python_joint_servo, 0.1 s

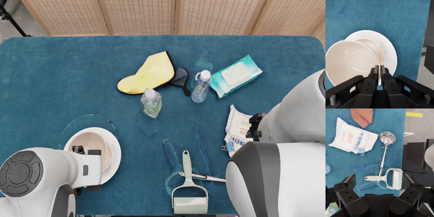R joints 0 -39 1 -154 0 112 46, 326 -246 306, -4 -1 -100, -100 0 4, 85. L joints 6 -33 -25 -174 -22 149 46, 317 189 163, 14 1 -99, -99 -2 -14, 5. Camera 226 -34 874, 36 0 -93, -2 -100 0
right.servo_j([-0.001, -0.688, 0.017, -2.679, 0.000, 1.953, 0.797])
right.gripper.move(0.085)
left.servo_j([0.108, -0.582, -0.443, -3.037, -0.383, 2.608, 0.809])
left.gripper.move(0.005)

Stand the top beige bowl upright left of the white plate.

left.servo_j([0.112, -0.574, -0.437, -3.036, -0.381, 2.612, 0.817])
left.gripper.move(0.000)
